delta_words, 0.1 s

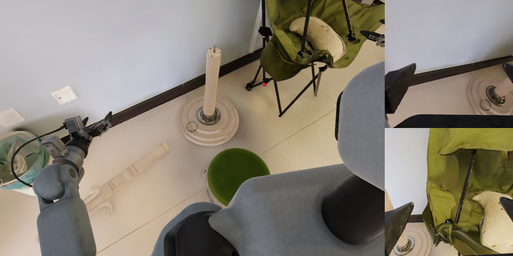R 583 454 663, -52 23 82, 84 -1 53, 101. L -338 681 464, 8 31 95, 94 -33 2, 101. Camera 1147, 0 86 51, 100 0 0

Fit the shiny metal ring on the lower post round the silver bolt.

L right 25 down 75 away 29 tipnear 3 ccw 1 tipright 5
